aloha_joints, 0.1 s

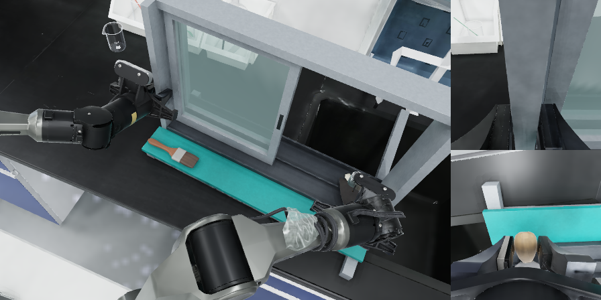R joints -49 112 -87 11 60 -44, 317 -583 104, 28 -1 -96, 12 99 3, 26. L joints -58 130 -106 72 47 -94, 440 -106 169, 91 -9 -41, -10 -100 0, 15. Camera -34 -440 817, 51 18 -84, 39 -92 4
[-1.006, 2.273, -1.859, 1.249, 0.827, -1.644, 0.16, -0.847, 1.963, -1.523, 0.199, 1.046, -0.772, 0.26]

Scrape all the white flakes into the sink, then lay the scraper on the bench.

[-1.006, 2.273, -1.859, 1.249, 0.827, -1.644, 0.00, -0.829, 1.987, -1.574, 0.193, 1.059, -0.736, 0.00]
